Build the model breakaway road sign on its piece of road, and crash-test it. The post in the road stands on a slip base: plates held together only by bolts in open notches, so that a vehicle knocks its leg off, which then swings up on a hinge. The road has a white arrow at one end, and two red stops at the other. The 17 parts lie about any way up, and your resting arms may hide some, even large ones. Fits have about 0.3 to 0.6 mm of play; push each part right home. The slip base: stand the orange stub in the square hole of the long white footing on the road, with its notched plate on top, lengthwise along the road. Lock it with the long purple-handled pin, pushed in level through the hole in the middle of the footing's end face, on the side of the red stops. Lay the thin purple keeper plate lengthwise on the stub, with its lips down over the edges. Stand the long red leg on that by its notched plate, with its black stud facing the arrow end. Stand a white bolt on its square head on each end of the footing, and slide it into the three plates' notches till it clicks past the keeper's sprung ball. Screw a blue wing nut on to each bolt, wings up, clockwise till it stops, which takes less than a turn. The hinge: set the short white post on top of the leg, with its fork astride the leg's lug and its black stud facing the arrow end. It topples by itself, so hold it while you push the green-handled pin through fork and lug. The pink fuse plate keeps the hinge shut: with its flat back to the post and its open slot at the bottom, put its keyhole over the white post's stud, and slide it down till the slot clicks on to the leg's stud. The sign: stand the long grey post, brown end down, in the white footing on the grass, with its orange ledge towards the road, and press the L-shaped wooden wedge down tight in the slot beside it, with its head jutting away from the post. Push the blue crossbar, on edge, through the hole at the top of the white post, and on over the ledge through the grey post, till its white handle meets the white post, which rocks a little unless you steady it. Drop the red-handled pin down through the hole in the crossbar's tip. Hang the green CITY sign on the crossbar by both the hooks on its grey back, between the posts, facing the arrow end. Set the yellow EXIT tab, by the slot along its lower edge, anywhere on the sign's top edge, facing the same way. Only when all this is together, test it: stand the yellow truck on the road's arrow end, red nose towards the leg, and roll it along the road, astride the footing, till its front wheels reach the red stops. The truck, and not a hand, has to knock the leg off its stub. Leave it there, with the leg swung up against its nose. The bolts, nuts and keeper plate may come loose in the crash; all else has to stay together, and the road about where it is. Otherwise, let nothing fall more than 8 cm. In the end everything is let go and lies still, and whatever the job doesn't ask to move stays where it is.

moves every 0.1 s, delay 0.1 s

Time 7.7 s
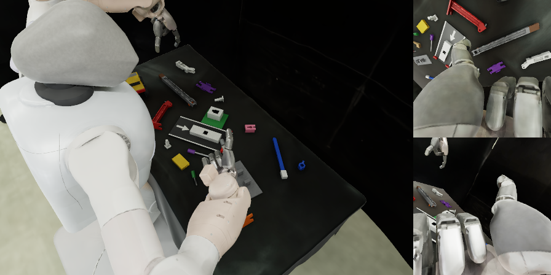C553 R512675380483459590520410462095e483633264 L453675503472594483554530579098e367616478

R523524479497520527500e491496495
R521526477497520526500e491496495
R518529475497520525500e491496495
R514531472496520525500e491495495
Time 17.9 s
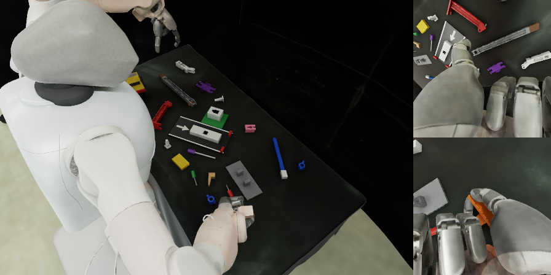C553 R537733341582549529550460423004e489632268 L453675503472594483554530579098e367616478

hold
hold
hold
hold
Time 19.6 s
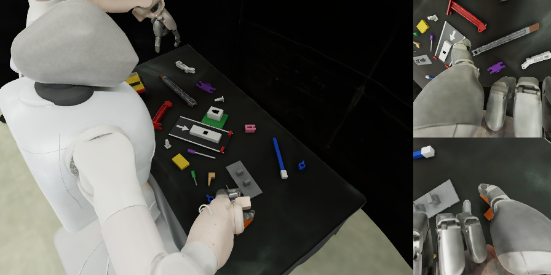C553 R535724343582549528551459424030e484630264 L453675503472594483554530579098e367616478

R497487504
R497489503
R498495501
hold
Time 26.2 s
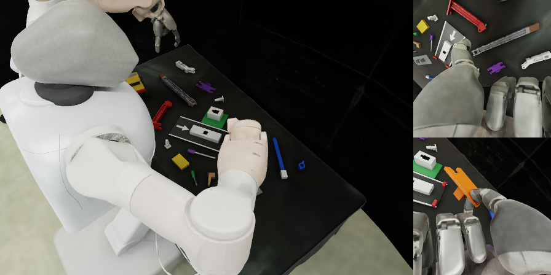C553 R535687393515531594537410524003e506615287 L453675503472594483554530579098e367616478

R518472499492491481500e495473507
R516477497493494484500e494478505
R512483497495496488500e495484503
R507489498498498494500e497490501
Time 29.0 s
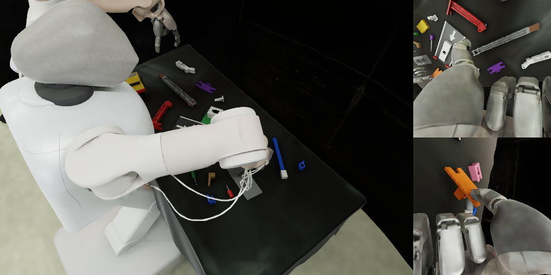C553 R547724414478549584441425529003e517620337 L453675503472594483554530579098e367616478

R500504500499501500500
R500504500
R500504500
R500503500
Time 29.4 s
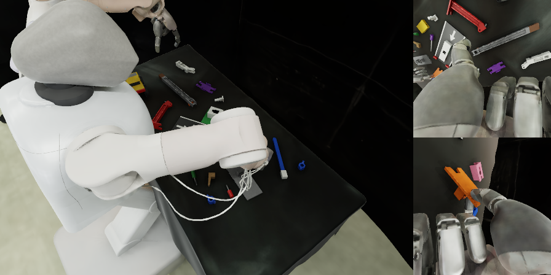C553 R547726414479550584441425530003e517621338 L453675503472594483554530579098e367616478

R500503500
R501504500
R500504500
R500502500
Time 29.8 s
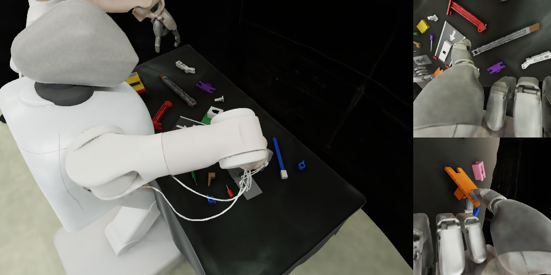C553 R548727414479550584441425530003e517622338 L453675503472594483554530579098e367616478

R500502500
R500503500
R500502500
hold
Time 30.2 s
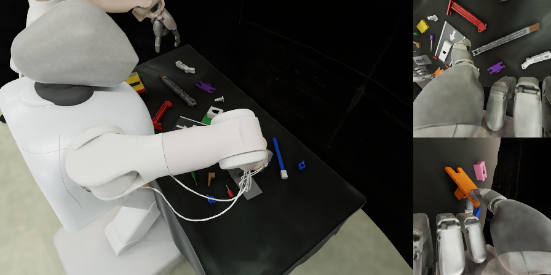C553 R548728413479550584441425530003e517623339 L453675503472594483554530579098e367616478

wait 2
R500500500500500500517
R500500500500500500517
R500500500500500500511
hold
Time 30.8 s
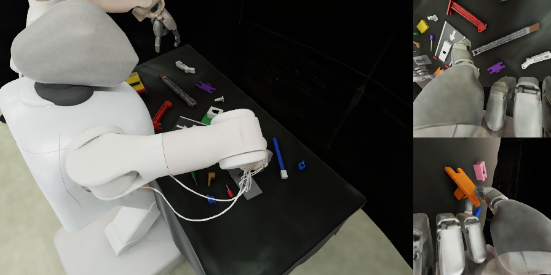C553 R548728414479550584441425530015e517623339 L453675503472594483554530579098e367616478

hold
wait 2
R500499499
R501498497
R502497493
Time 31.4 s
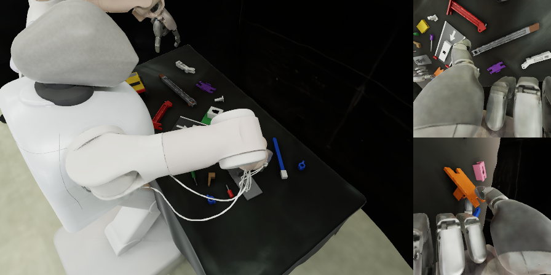C553 R548728413479550584441425530015e517622338 L453675503472594483554530579098e367616478

R502495490
R503493489
R503492489
R503493488
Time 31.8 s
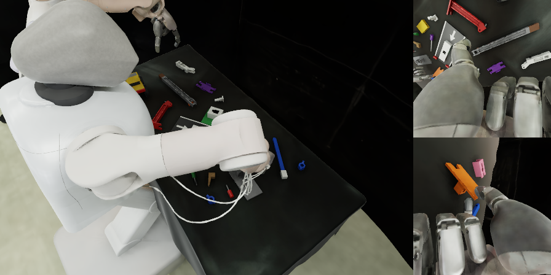C553 R549725409479550584441425530015e517620336 L453675503472594483554530579098e367616478

R503493488
R502495491
R501498496
hold
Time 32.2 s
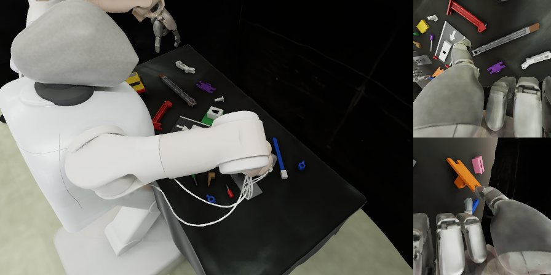C553 R550723406479550584441425530015e517617332 L453675503472594483554530579098e367616478

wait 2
R499498502500498499500e500498500
R495493506499492497500e499495500
R490487509497486494500e498491500
R486484511496482492500e498488500
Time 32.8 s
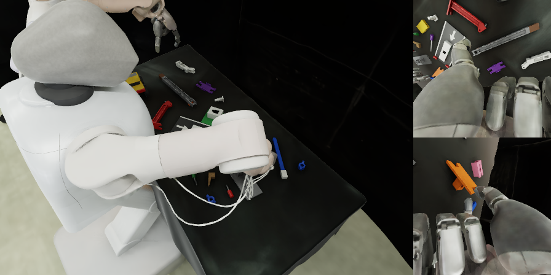C553 R548721407474552581436428526015e517616332 L453675503472594483554530579098e367616478

R486482510496479490500e497487500
R487483508496479489500e497486499
R489485506495481490500e497488499
R491489504496486492500e497490499
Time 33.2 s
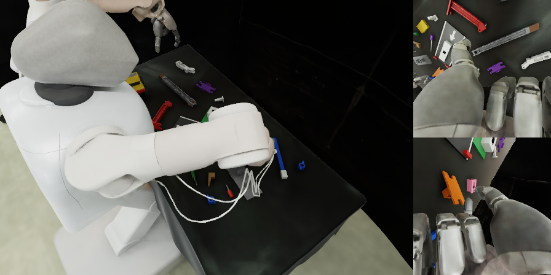C553 R542714411459562567421440508015e516611332 L453675503472594483554530579098e367616478

R496493502498492495500e498494500
R499497500499497498500e499497500
hold
hold
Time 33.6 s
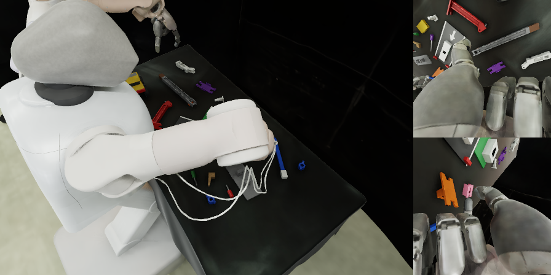C553 R540711412456566561417445500015e515608332 L453675503472594483554530579098e367616478

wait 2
R500501500499499499500e500500501
R499501501499497498500e500500502
R498501502498494496500e500500503
R496502502497490493500e500500504
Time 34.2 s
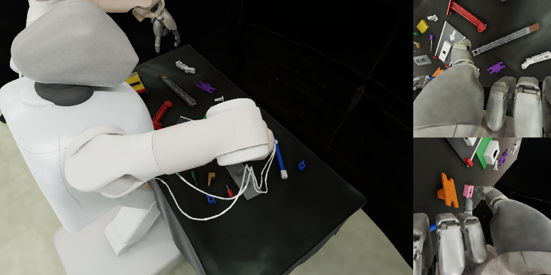C553 R540711412456568558415447498015e515608332 L453675503472594483554530579098e367616478

R495503502497487492500e500500505
R496504502496485490500e500501505
R495504502495483489500e499501506
R496505502495482488500e499500507
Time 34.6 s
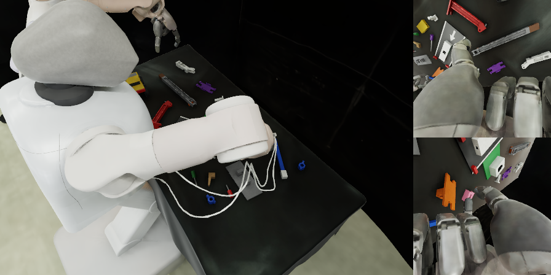C553 R538713412455577545411458483015e515608334 L453675503472594483554530579098e367616478

R496505502494481487500e499501507
R497505502494479485500e499501507
R499505501494478485500e499501508
R500505501494478485500e499501508
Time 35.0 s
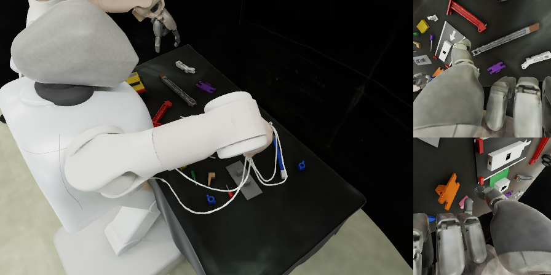C553 R536715413462589525413474458015e514609337 L453675503472594483554530579098e367616478

R501505502494478484500e499501508
R503505502494479484500e499501509
R504504503494479484500e498501508
R504503503494480484500e499501507
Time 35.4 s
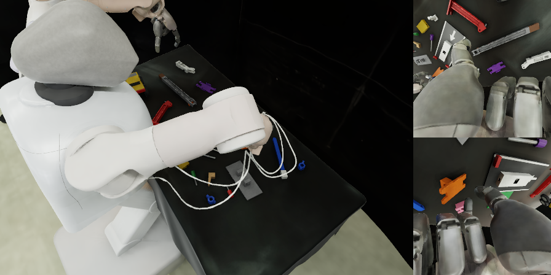C553 R537717413480598506427489433015e514609341 L453675503472594483554530579098e367616478

R505502503495481485500e499501507
R506502504495482486500e498501507
R506501505496484487500e499501507
R505500505496486489500e499501505
